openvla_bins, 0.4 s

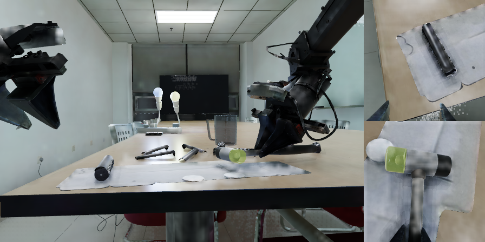R 156 55 458, -66 73 -18, -43 -18 89, 11. L -188 1 302, 18 69 70, 97 -1 -24, 42. Camera 97, -1 -100 -2

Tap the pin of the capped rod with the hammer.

95 116 103 130 138 122 0 128 128 128 128 128 128 120
